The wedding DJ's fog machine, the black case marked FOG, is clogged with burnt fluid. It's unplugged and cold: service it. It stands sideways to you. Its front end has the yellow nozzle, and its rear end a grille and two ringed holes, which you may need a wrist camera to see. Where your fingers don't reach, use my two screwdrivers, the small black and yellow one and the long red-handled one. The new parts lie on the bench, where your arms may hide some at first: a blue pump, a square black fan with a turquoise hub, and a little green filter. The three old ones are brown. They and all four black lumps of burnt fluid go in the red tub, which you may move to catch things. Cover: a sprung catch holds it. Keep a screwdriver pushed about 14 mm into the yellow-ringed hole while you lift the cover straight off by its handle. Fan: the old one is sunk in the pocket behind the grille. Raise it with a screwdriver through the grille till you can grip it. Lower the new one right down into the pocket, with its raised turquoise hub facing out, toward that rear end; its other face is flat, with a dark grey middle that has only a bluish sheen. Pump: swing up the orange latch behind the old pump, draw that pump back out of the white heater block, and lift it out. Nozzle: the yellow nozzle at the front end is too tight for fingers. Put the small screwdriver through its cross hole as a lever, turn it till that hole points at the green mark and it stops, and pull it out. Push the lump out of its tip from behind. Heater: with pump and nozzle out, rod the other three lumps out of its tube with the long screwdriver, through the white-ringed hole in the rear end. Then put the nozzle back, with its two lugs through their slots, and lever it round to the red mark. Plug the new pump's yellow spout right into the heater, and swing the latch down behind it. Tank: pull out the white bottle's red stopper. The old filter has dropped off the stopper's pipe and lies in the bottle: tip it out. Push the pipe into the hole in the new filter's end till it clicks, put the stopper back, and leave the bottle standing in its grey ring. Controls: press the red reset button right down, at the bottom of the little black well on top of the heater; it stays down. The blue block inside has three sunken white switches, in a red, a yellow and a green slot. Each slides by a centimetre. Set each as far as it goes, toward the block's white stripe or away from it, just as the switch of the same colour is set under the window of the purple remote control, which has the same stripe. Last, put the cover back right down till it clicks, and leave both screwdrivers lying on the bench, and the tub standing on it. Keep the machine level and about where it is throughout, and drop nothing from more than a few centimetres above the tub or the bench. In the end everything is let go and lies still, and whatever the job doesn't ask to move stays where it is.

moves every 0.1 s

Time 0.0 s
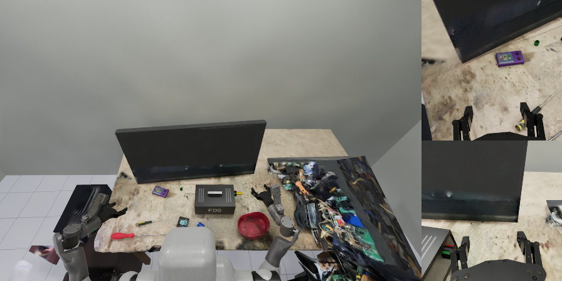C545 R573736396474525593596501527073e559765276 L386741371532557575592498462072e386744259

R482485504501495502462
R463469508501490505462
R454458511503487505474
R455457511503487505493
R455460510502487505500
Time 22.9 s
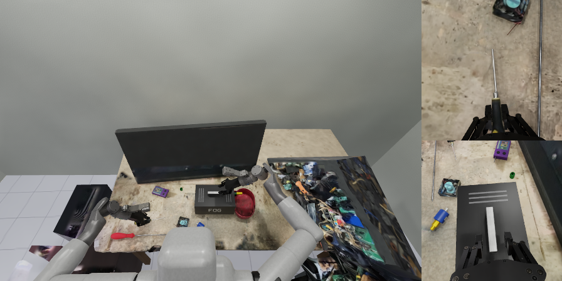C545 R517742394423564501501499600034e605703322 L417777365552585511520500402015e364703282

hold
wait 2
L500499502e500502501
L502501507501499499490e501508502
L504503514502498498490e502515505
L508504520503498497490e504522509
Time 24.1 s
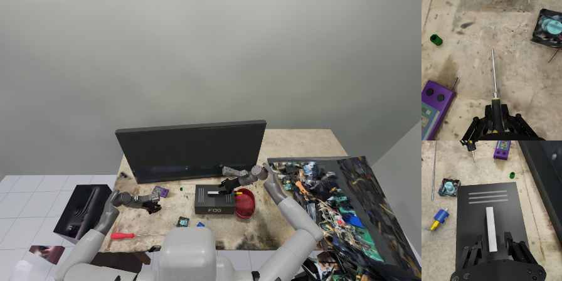C545 R517742394423564501501499600034e605703322 L431778387558580519517511402015e371720297

L545487543507508501490e521512547
L545483541507509503490e523504548
L543480538507509505490e523497546
L538479533508508506490e521492540
L531480527507507506490e518489533
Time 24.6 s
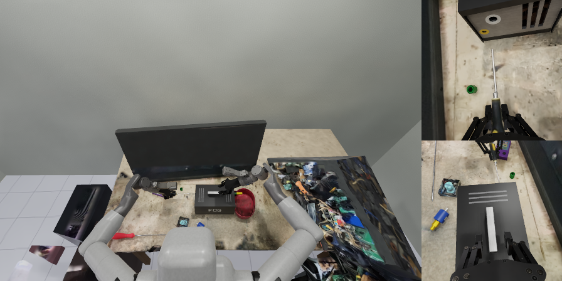C545 R517742394423564501501499600034e605703322 L452769405554581521501524403015e381721318

L522484520505505505490e514489524
L513490512503503503490e509493515
L505497505e504497506
hold
hold
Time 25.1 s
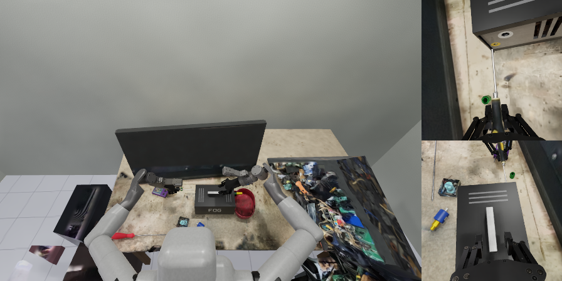C545 R517742394423564501501499600034e605703322 L456766409552582522497527404015e385719324

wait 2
L500503500
L501506500
L501508500
L501509499e498494500
L501508499e497492500
L499506500
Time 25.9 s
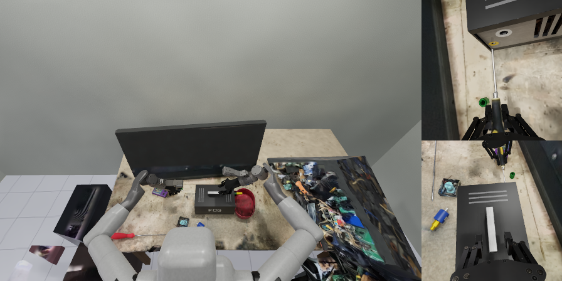C545 R517742394423564501501499600034e605703322 L457769409552582522497527404015e384718324

L500505500
L500504500
L500505500
L501506500
L501506500e498494501
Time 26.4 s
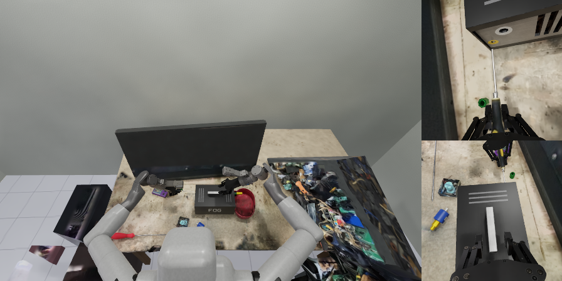C545 R517742394423564501501499600034e605703322 L457771409553582522497527404015e384718324

L501504499e498492501
L499501500
L502500500
L504501500
L506501500
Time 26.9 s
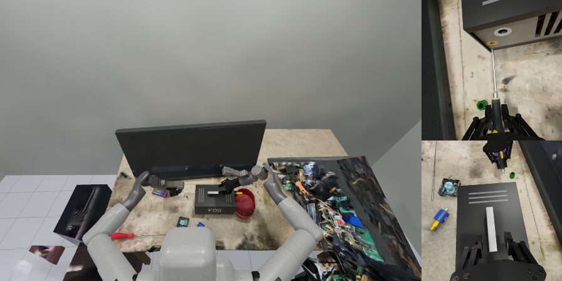C545 R517742394423564501501499600034e605703322 L458772409552582522497527404015e384716325

L505500500
L504500500
hold
Le499495501
Le498494501
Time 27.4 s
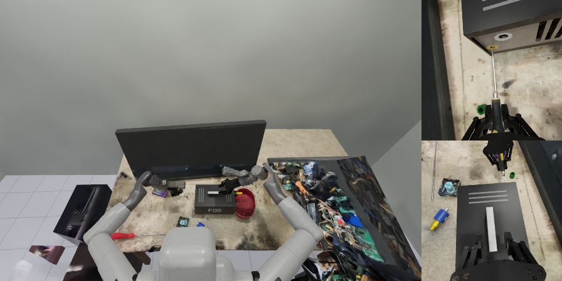C545 R517742394423564501501499600034e605703322 L460772409552582522497527404015e385716325

hold
hold
hold
hold
hold
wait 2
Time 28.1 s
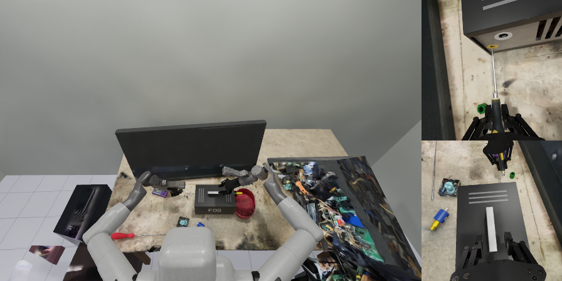C545 R517742394423564501501499600034e605703322 L460772409552582522497527404015e385715325

R498503500 L500501500
R496507500 L501501500500501499490
R496507499
R497507499 L501502500
R496507499 L504502499
R496507499e500495501 L505501499
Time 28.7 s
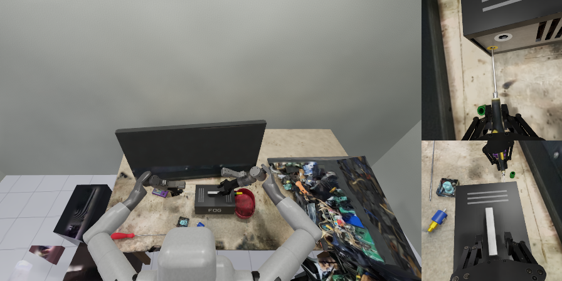C545 R515744394423564501501499600034e604704323 L460773409553582521497527404015e385715325

R496506498e500493501 L505501499
R498505499 L504501500
R498505499 L504501500e501495503
R497504499 L504501500e501495503
R496504499
